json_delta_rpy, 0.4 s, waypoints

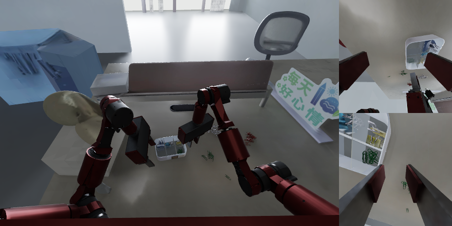R 543 -115 66, 3 4 -100, 53 -85 -2, 34. L 448 72 127, 0 -34 -94, 100 1 0, 92. Base. Head 0 45. Camera 92 -5 717, 71 0 -71, -1 -100 -1

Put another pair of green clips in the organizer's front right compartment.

{"right": {"position": {"x": -34.0, "y": -66.5, "z": -18.8}, "rotation": {"roll": -1.3, "pitch": -0.1, "yaw": 26.8}, "grip": 0.36}, "left": {"position": {"x": 0.3, "y": 0.2, "z": -0.3}, "rotation": {"roll": 0.0, "pitch": 0.0, "yaw": 0.1}, "grip": 0.99}, "head": {"pan": 0.0, "tilt": -0.2}}
